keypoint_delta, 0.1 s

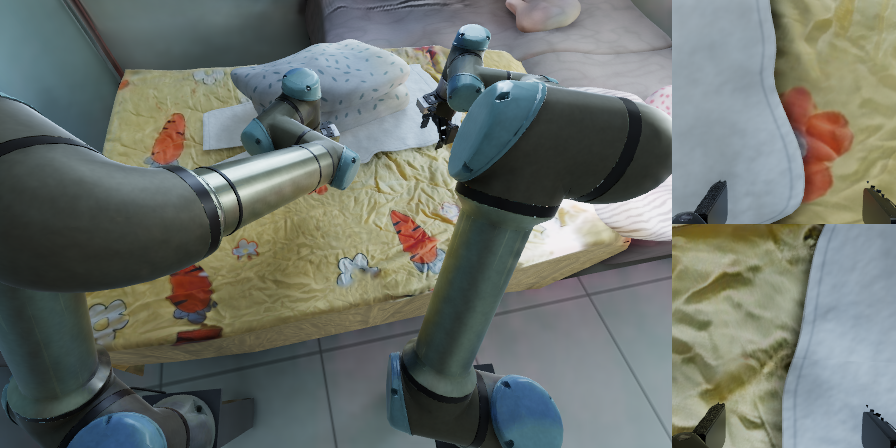R 324 716 680, 0 100 -1, -39 1 92, 87. L -57 717 515, -1 100 0, 39 0 -92, 87. Camera 751, 3 89 46, 100 -4 0

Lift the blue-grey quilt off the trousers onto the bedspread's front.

R500481496498504504494495512 L491477498505503503506498513
